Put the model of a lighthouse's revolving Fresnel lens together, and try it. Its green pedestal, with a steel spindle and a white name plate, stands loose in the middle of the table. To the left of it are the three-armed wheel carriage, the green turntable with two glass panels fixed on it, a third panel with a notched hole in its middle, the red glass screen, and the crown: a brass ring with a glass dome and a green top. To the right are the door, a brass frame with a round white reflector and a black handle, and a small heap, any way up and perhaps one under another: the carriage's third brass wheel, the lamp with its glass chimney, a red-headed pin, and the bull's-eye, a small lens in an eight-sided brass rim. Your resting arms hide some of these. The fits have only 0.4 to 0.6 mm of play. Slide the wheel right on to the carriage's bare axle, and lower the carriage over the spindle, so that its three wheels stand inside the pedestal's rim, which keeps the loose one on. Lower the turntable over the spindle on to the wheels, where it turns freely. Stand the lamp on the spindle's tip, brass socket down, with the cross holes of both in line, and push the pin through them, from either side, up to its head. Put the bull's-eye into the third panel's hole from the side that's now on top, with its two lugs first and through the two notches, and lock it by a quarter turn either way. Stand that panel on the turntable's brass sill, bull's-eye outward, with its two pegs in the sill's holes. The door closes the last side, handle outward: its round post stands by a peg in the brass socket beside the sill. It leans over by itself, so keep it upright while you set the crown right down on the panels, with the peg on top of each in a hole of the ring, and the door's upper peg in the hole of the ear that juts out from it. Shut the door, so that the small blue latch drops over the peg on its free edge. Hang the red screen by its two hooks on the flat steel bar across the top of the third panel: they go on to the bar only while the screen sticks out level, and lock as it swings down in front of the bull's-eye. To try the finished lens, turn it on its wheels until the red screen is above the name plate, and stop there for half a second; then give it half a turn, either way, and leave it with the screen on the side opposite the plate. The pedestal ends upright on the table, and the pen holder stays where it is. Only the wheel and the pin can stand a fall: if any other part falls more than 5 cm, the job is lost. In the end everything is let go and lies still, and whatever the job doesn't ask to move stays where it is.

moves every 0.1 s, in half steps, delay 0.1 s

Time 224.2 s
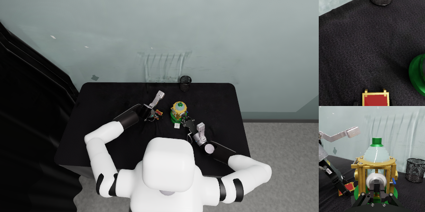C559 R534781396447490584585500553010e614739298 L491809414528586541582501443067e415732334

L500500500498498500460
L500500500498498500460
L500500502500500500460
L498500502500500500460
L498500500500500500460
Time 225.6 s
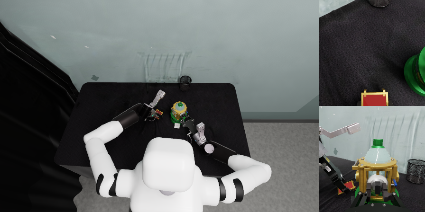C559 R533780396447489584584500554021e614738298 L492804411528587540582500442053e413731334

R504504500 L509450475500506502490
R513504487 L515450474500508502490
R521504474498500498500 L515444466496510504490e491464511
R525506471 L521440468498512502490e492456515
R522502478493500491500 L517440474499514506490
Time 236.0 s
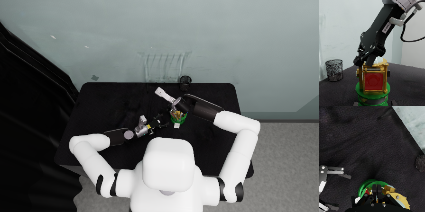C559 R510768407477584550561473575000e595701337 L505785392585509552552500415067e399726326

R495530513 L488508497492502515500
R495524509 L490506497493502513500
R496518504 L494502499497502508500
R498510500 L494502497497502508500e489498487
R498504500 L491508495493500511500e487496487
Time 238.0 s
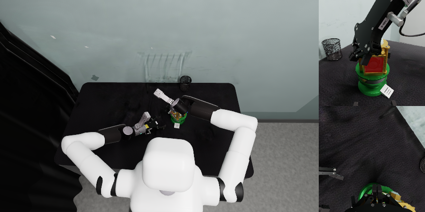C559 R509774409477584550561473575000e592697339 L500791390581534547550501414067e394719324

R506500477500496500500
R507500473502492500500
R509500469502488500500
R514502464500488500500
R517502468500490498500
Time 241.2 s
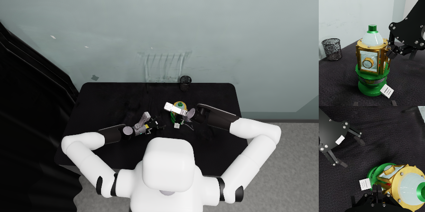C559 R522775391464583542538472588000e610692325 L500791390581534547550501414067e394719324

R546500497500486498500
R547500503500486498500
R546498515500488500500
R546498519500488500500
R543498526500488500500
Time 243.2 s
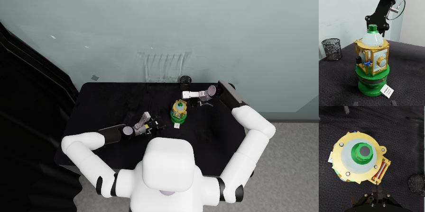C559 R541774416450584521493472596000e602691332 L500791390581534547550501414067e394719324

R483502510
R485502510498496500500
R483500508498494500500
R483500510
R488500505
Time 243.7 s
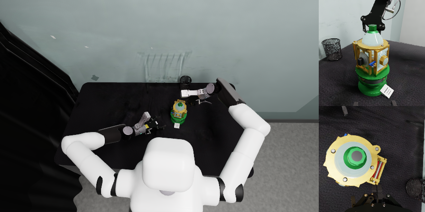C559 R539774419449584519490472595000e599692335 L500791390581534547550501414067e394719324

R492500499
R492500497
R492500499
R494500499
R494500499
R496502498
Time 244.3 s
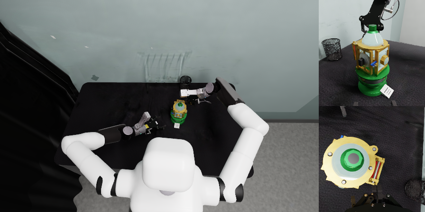C559 R538774419449584519489472595000e598693335 L500791390581534547550501414067e394719324

R496502498
hold
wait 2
R512484495
R523468492
R532446495
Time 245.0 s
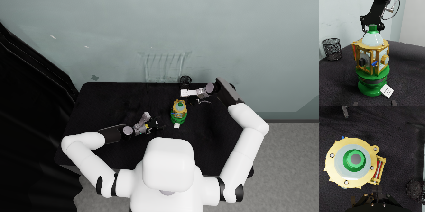C559 R539773418449584518489473596000e598692335 L500791390581534547550501414067e394719324

R534432496
R532426497
R532424495
R520452498
R510480503
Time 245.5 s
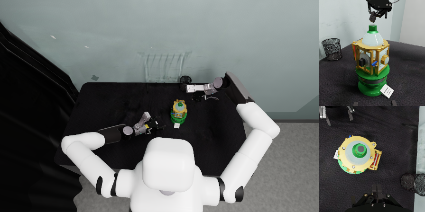C559 R545758416448584518489473596000e604685330 L500791390581534547550501414067e394719324

R504498502
R504498502
R504498502
R504498502
R504498502
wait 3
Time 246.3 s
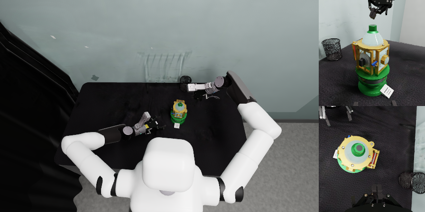C559 R546756416448584519489472595000e604684329 L500791390581534547550501414067e394719324

hold
hold
hold
hold
hold
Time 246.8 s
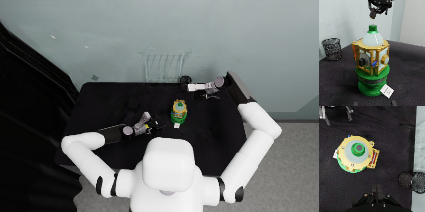C559 R546756416449584519489472595000e604684329 L500791390581534547550501414067e394719324

hold
hold
hold
hold
hold
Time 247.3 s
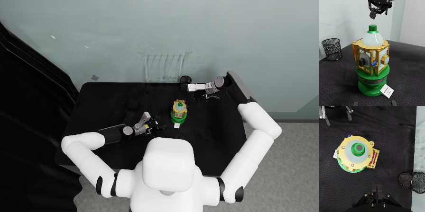C559 R546756416449584519489472595000e604684329 L500791390581534547550501414067e394719324

done
